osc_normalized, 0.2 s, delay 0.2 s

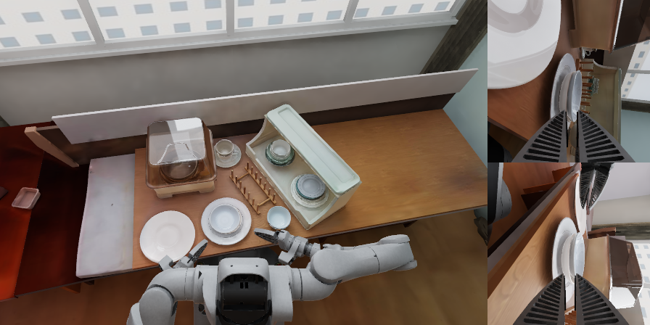R 320 -78 77, 42 85 -31, 17 26 95, 15. L 262 168 78, 80 -54 -25, 23 -10 97, 15. Camera -164 23 1414, 55 -2 -84, 0 -100 3

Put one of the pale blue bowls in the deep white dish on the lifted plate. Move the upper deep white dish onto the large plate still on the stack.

[0.000, 0.000, 0.000, 0.000, 0.000, 0.000, 0.75, -0.002, 0.000, -0.002, 0.000, 0.000, 0.000, 0.75]
